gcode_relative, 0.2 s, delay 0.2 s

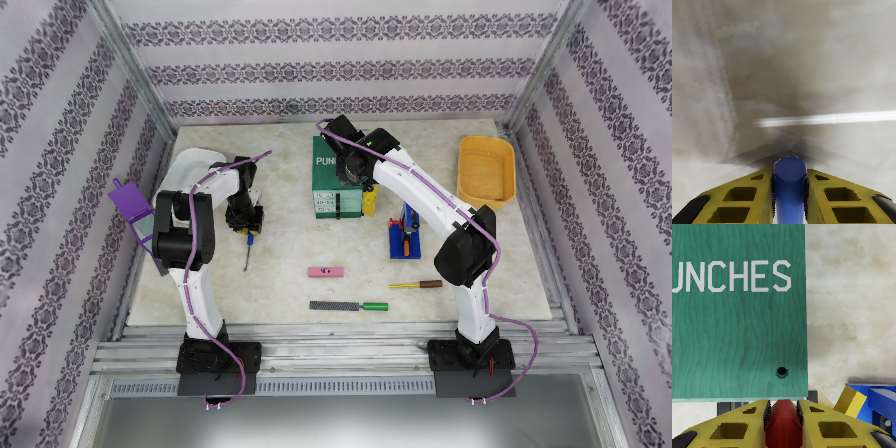R 395 -39 211, 49 -1 -87, 0 -100 1, 14. L 346 262 18, -9 0 -100, -5 -100 1, 14. Camera -162 3 957, 49 1 -87, -1 -100 -2

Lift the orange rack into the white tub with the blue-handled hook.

T1 G91 G1 X-4.3 Y-2.8 Z-5.4 A-2.0 B1.4 C-1.3 S0.0
T2 G91 G1 X5.8 Y21.8 Z31.5 A3.9 B-11.0 C3.1 S0.0
